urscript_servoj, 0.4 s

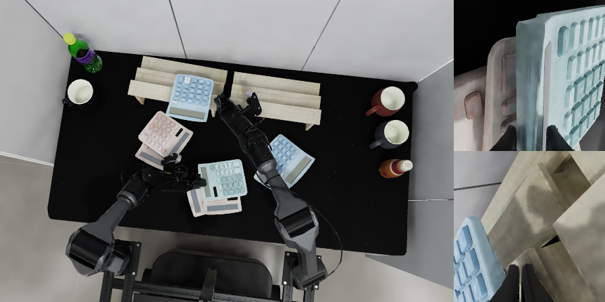R joints 28 122 -100 17 21 68, 514 10 131, 64 49 -59, -48 -35 -81, 0. L joints -24 93 -47 -64 44 11, 255 53 62, 5 -71 -70, 24 -67 70, 13. Camera 192 -39 1394, 13 1 -99, 7 -100 0
servoj([0.4943, 2.1224, -1.7445, 0.3045, 0.3634, 1.1922]) # right
rq_move(255) # right
servoj([-0.4135, 1.6289, -0.8200, -1.1242, 0.7684, 0.1848]) # left
rq_move(221) # left

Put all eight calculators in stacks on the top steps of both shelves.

servoj([0.4940, 2.1323, -1.7581, 0.2925, 0.3957, 1.1994]) # right
servoj([-0.3598, 1.4718, -0.8216, -1.0211, 0.8165, -0.0092]) # left
rq_move(255) # left
